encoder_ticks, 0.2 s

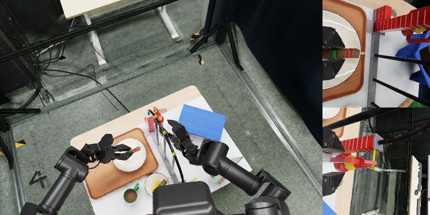R joints -15 -33 41 -120 -48 39 -29, 497 -10 168, 75 41 -51, 48 -88 0, 40. L joints -15 59 -34 -101 26 24 -48, 410 186 81, 18 -67 -72, -94 -34 7, 22. Camera 17 39 1359, 44 -3 -90, -11 -99 -2
1878,1677,2513,684,1506,2496,1718,40,1873,2721,1661,900,2343,2322,1501,22

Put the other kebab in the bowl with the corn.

1878,1677,2513,684,1506,2496,1718,40,1900,2740,1669,801,2381,2405,1552,0
